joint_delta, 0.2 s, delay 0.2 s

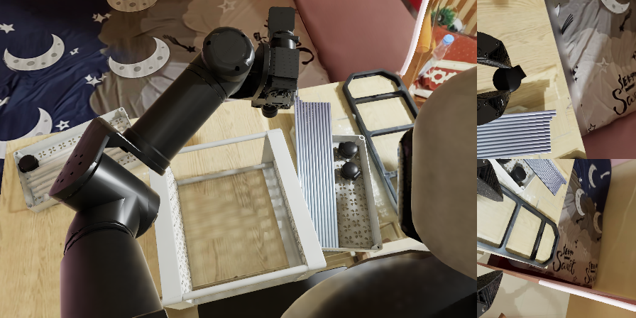R joints 4 -7 -47 -129 33 48 94, 367 -444 192, 73 32 -60, 37 -93 -4, 92. L joints -60 18 -59 -84 123 53 80, 510 -9 149, 38 -11 -92, -28 -96 0, 29. Camera 82 159 767, 44 -10 -89, -21 -98 0

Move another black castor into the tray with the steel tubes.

L487444441495511449522471
